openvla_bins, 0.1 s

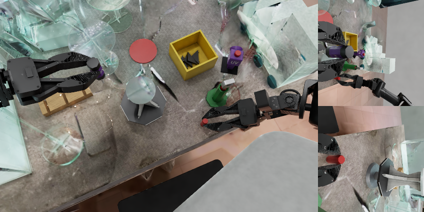R 156 52 823, -86 22 46, -7 -95 31, 19. L -150 -86 561, 86 -26 43, 41 87 -29, 27. Camera 836, 0 -30 -95

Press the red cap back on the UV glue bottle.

126 123 118 143 127 124 0 130 126 129 126 131 126 0
